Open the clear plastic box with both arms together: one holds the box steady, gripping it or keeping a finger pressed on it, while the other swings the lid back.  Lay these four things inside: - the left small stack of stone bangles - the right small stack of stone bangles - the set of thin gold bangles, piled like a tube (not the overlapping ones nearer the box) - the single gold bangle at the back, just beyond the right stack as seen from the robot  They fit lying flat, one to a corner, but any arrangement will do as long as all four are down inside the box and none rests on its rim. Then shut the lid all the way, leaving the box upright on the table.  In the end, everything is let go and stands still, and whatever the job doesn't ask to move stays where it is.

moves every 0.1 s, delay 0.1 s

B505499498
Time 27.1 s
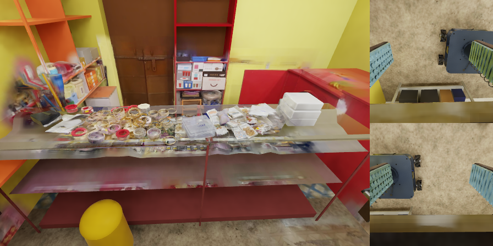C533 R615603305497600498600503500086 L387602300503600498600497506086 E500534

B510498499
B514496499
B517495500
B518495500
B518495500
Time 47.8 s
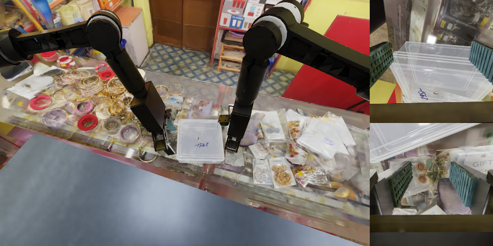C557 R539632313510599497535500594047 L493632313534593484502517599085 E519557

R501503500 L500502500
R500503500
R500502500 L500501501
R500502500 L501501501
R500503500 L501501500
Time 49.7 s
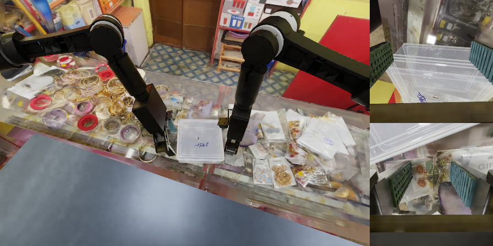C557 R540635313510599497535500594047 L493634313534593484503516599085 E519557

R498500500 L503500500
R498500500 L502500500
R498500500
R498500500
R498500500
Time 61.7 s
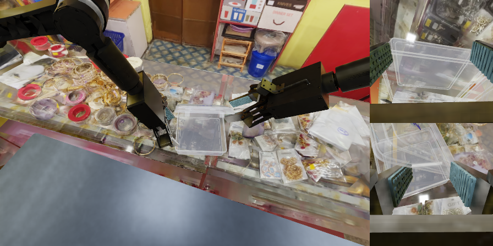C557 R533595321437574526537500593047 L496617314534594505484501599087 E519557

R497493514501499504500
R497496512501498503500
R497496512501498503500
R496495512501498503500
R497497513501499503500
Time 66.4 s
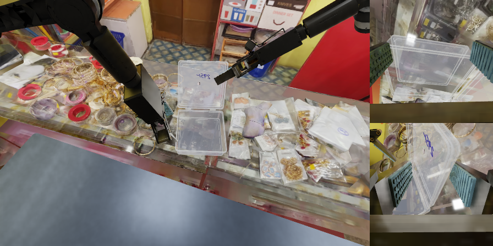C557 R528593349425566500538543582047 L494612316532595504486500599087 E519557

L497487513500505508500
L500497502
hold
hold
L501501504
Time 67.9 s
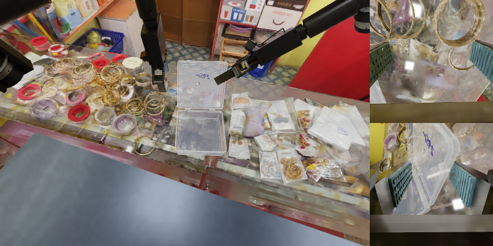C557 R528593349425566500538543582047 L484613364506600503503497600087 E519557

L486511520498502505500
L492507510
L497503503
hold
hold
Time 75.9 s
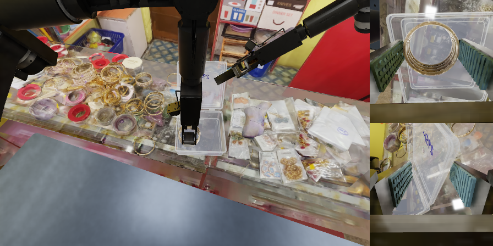C557 R528593349425566500538543582047 L506613310500600500503500600063 E519557

L499504499
L499503500
L500503500
L500503500
L499503499
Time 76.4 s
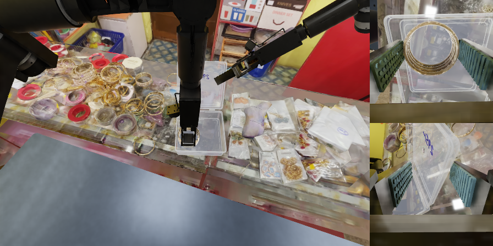C557 R528593349425566500538543582047 L506615310500600500503500600063 E519557

L499503499
L500503500
L500503500
L499503500
L499503500
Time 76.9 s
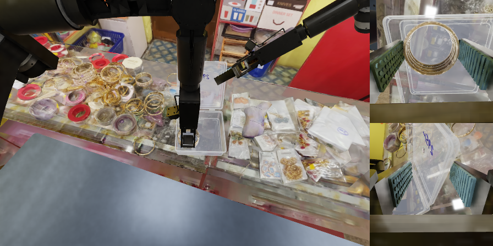C557 R528593349425566500538543582047 L505616310500600500503500600063 E519557

L500503500
L500503499
L500502499
L499502500
hold
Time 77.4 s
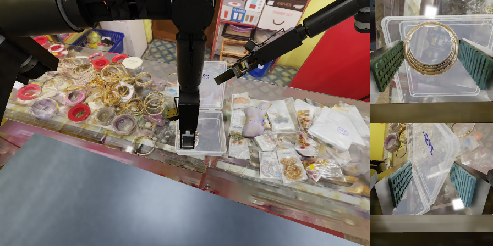C557 R528593349425566500538543582047 L505617309500600500503500600063 E519557

hold
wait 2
L500501500500500500514
L500501500500500500509
L500500500500500500506
hold
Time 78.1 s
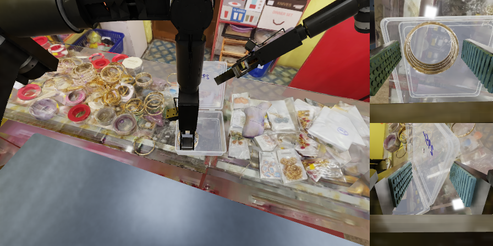C557 R528593349425566500538543582047 L505618310500600500503500600072 E519557

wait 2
L500500501
L501499502
L500496502
L500494501
L500493501
L500493500
L497489501
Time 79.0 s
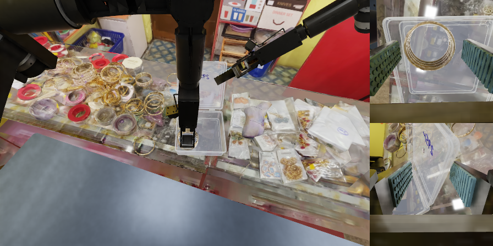C557 R528593349425566500538543582047 L505615310501600499503501600072 E519557

L493485503
L485482506500508500500
L477480508500516500500
L485488506500509500500
L497497502
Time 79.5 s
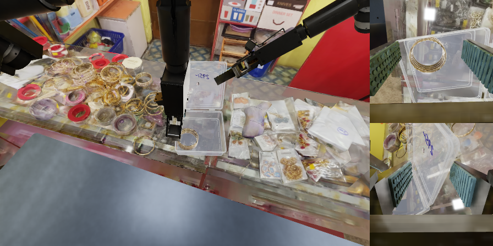C557 R528593349425566500538543582047 L498607313500600499516501599072 E519557

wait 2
L500500501500501500500
L497501504500503500500
L494501507500506499500
L492501511500508499500
L489501514500510500500
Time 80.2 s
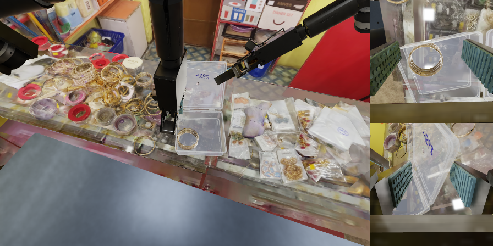C557 R528593349425566500538543582047 L496606315501600499523500597072 E519557

L486502516501512500500
L484503518501514499500
L482503519500515499500
L479504520500516500500
L477505520501517500500
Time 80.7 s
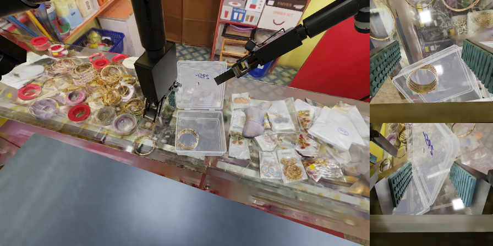C557 R528593349425566500538543582047 L488607324502600500549499587072 E519557

L476505519500517500500
L476506519500517500500
L475507518500517500500
L475506516500517500500
L475506515501516500500
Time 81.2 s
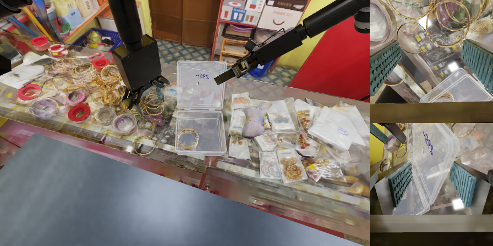C557 R528593349425566500538543582047 L475610333502600500576499566072 E519557

L476507513500515501500
L477507511500514501500
L480506509500512500500
L482506508500510500500
L485505506500508501500
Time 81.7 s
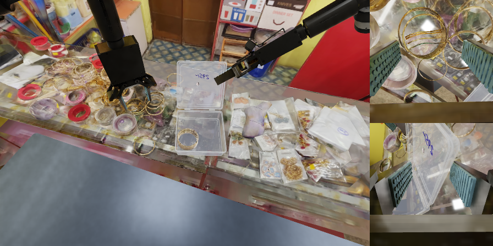C557 R528593349425566500538543582047 L463614339501600500590499543072 E519557

L489503504500506501500
L494502502500504500500
L498501501
hold
hold
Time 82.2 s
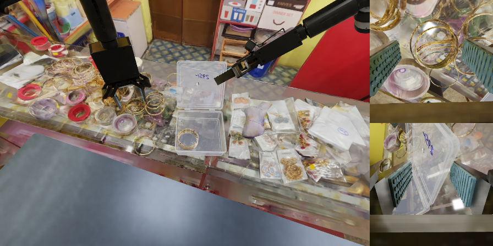C557 R528593349425566500538543582047 L459615340501600500594500535072 E519557

hold
hold
L500501500500500500512
L501501500500500500512
L502502500500499500510
L503502500
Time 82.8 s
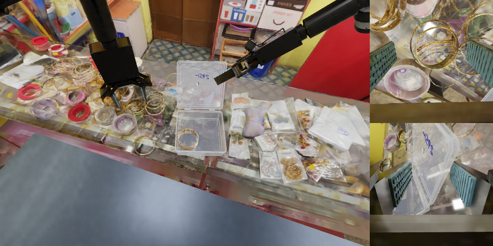C557 R528593349425566500538543582047 L459615340500600500594500535081 E519557

L502502500
L502502500
L502502500
L501503500
L500503500
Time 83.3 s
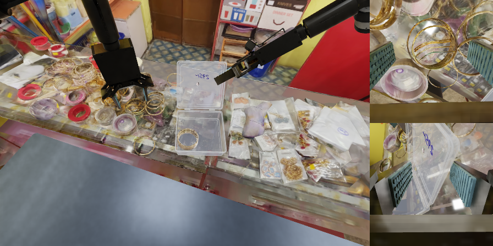C557 R528593349425566500538543582047 L460616340500600500594500535082 E519557

L500503500
L500503500
L500503500
L500503500
L500503500
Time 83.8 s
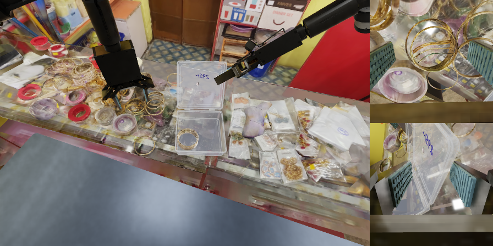C557 R528593349425566500538543582047 L460617340500600500594500535082 E519557

L500503500
L500502500
L500502500
L500503500
L500503500
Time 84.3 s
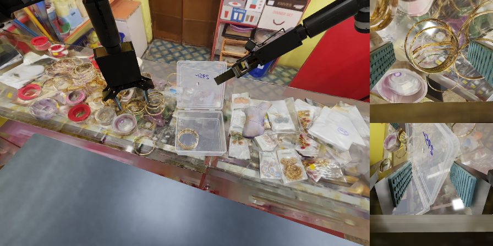C557 R528593349425566500538543582047 L460618340500600500594500535082 E519557

L501502500
hold
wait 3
L500501500500500500495
L500501500500500500495
L500500500500500500495
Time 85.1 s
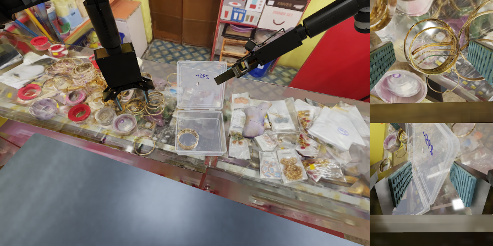C557 R528593349425566500538543582047 L460619340500600500593500536080 E519557

L500500500500500500493
L500501500500500500493
L500501500500500500493
L500500500500500500493
L500500500500500500493
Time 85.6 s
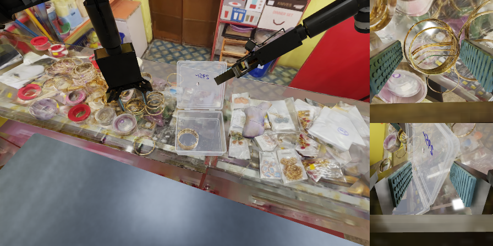C557 R528593349425566500538543582047 L460619340500600500593500536068 E519557

L500501500500500500493
L500501500500500500493
L500500500500500500495
L500500500500500500495
L500500500500500500507
